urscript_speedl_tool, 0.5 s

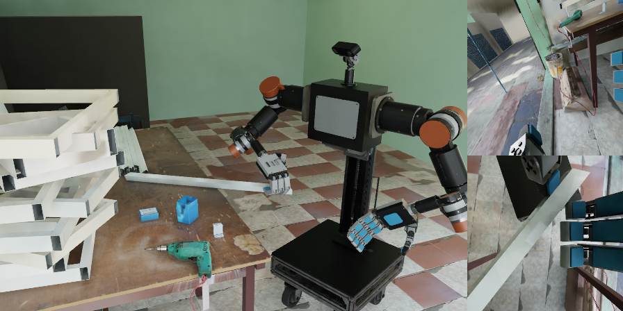R 218 819 1781, -3 95 31, 14 -31 94, 11, tips -99 -67 135, -92 -101 129, -58 -101 111, -32 -116 106. L 584 858 1342, -41 39 -82, -87 9 48, 145, tips -104 36 147, -157 205 127, -127 222 126, -95 235 127. Base. Head -22 36. Camera 856, 0 34 94, 100 0 0

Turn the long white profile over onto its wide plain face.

speedl(in_tool([0.010, -0.005, 0.001, -0.10, 0.00, -0.02]), a=5) # right
rq_move(237) # right
set_thumb([0.000, 0.000, 0.000]) # right
set_index([0.000, 0.000, 0.000]) # right
set_middle([0.000, 0.000, 0.000]) # right
set_ring([0.000, 0.000, 0.000]) # right
speedl(in_tool([0.000, 0.000, 0.000, 0.00, 0.00, 0.00]), a=5) # left
rq_move(1) # left
set_thumb([0.000, 0.000, 0.000]) # left
set_index([0.000, 0.000, 0.000]) # left
set_middle([0.000, 0.000, 0.000]) # left
set_ring([0.000, 0.000, 0.000]) # left
set_base([0.000, 0.000, 0.000])
set_head([0.00, 0.00])
